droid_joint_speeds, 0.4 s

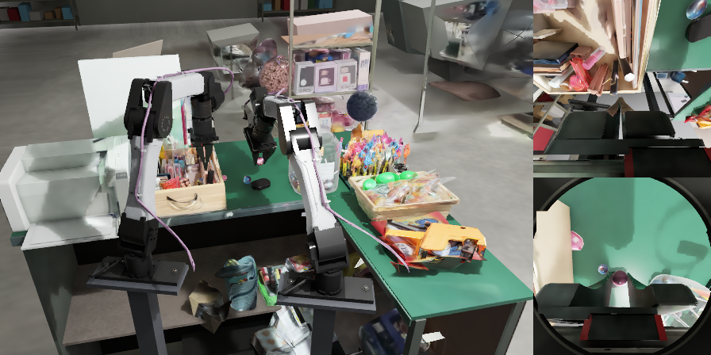R joints 24 137 123 -46 -3 -5, 506 5 76, 44 26 -86, 50 -87 -1, 29. L joints -13 112 103 -81 -1 -31, 328 139 142, 0 1 -100, 30 -95 -1, 0. Camera -804 -187 771, 86 11 -50, 13 -99 0

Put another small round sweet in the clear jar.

[-0.03, -0.25, -0.05, -0.04, 0.02, -0.01, 1.00, -0.06, -0.10, -0.07, 0.17, -0.01, 0.11, 1.00]
